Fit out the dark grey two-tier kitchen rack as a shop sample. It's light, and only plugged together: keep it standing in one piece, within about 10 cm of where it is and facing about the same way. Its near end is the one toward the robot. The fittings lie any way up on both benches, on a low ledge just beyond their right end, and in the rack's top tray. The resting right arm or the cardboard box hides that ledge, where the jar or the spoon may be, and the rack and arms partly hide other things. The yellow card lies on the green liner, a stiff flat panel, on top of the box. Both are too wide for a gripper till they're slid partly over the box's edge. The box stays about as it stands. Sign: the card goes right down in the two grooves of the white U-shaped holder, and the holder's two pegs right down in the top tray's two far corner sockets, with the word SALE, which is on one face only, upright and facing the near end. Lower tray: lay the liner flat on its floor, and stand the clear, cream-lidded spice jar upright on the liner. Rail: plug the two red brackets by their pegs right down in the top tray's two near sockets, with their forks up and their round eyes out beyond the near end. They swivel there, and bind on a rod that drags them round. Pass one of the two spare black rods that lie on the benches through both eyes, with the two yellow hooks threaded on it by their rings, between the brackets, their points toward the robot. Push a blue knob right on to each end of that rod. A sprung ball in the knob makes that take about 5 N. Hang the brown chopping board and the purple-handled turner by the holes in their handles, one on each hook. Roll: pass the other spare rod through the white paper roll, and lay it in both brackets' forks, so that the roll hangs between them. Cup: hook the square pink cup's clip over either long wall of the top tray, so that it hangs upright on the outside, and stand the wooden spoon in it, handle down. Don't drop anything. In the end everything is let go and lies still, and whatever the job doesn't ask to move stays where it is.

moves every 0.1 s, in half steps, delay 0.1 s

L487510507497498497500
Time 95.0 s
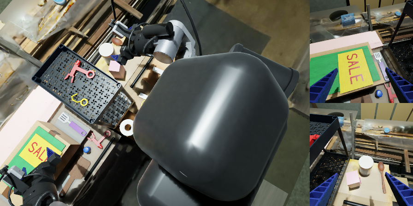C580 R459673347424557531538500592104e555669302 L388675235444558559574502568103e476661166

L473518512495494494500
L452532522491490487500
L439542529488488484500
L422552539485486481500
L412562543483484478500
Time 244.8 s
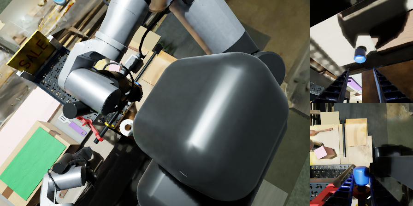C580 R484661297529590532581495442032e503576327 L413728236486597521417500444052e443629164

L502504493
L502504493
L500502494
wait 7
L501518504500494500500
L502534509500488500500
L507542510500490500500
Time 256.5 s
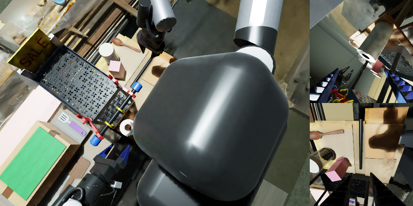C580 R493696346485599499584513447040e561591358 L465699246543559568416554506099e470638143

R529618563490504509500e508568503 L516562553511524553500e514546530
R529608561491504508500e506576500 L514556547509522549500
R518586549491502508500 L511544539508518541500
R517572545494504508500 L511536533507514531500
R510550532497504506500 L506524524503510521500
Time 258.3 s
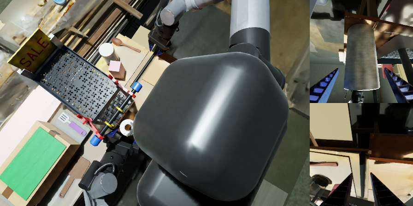C580 R499728364473596489582517445040e562613357 L469719260523571566405502530099e474651152

L507536513
L504530513
L502526511
L500514506501500501460
L500504503500500500460
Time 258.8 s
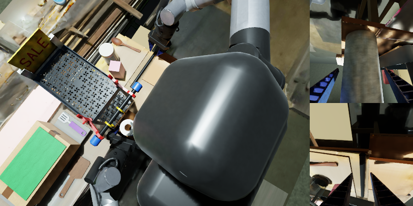C580 R499728364473596489582517445040e562613357 L470726264522571567404503529092e476655157

L500500500500500500460
L500502500500500500460
L500502500500500500460
L499502499500500500460
hold
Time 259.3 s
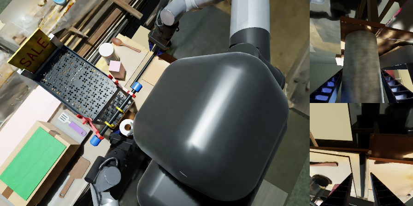C580 R499728364473596489582517445040e562613357 L470727264522571567404503529076e476655157

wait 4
R499504499
R497510497
R497510497
R496510496
R496512498
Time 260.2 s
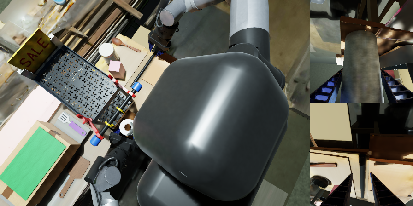C580 R499729364473596489582517445040e561614357 L470727264522571567404503529076e476655157

R496512496
R497512497
R496512496
R496510496
R496510496
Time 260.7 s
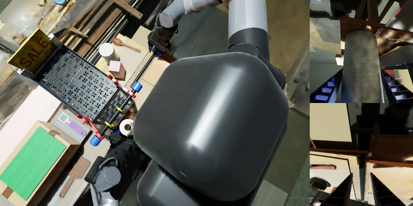C580 R498732363473596489582517445040e560616357 L470727264522571567404503529076e476655157

R497512497
R497512497
R497512497
R494512497
R494510497
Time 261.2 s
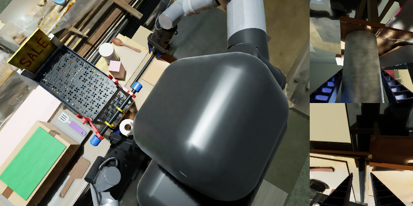C580 R498734363474596489582517445040e559618357 L470727264522571567404503529076e476655157

R494508497
R494510497
R494512497
R494514497
R500500500
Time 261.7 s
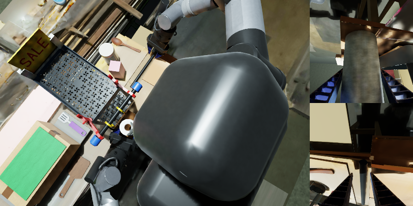C580 R497736363473596489582517445040e558619356 L470727264522571567404503529076e476655157

R500500500
R497504497
hold
R497500497
R499498496
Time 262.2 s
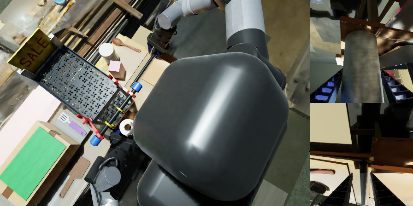C580 R498736364473596489582517445040e558619356 L470727264522571567404503529076e476655157

R497498497500500500461
R497498500500500500461
R499500501500500500476
R500500500500500500488
R499500499500500500488
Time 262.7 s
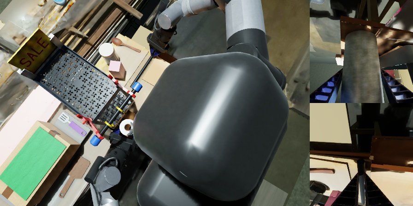C580 R498735364473596489582517445013e558619356 L470727264522571567404503529076e476655157

R499500499500500500488
hold
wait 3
R500500500501500501515
R500500500500500500515
R503502500496500493512
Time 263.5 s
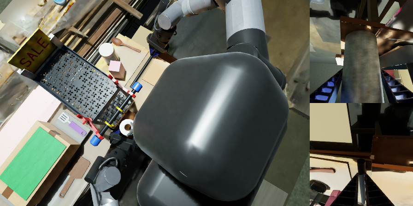C580 R497735363473596489582517445020e558619356 L470727264522571567404503529076e476655157

R500506500491500487500
R493506498489500485500
R494504503489502485500
R494504503495502491500
R496504501
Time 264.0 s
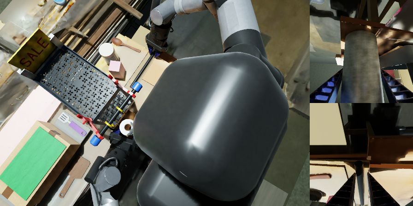C580 R498736363484597482583503444027e552622355 L470727264522571567404503529076e476655157

R499506499
R499508499
R500508497
R500508497
R500508497
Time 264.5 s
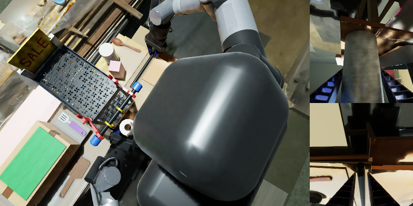C580 R497738364485597482583503444027e550624355 L470727264522571567404503529076e476655157

R500508497
R500500500
hold
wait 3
R500498500
R500498500500500500473
